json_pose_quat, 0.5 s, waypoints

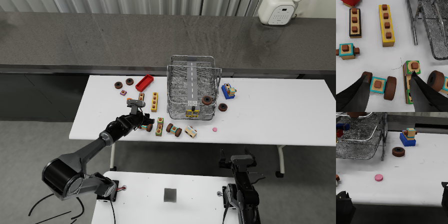R 173 -281 131, 96 4 -28, 6 -100 7, 100. L 317 147 164, 64 -19 -74, -16 -98 11, 44. Camera -130 -2 938, 52 3 -85, 5 -100 -1
{"right": {"position": [0.173, -0.281, 0.131], "rotation": [0.007, 0.798, 0.046, 0.601], "gripper": 0.100}, "left": {"position": [0.317, 0.147, 0.164], "rotation": [0.082, 0.932, -0.056, 0.350], "gripper": 0.044}}

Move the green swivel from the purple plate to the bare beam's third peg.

{"left": {"position": [0.337, 0.081, 0.139], "rotation": [0.059, 0.950, -0.050, 0.302], "gripper": 0.043}}
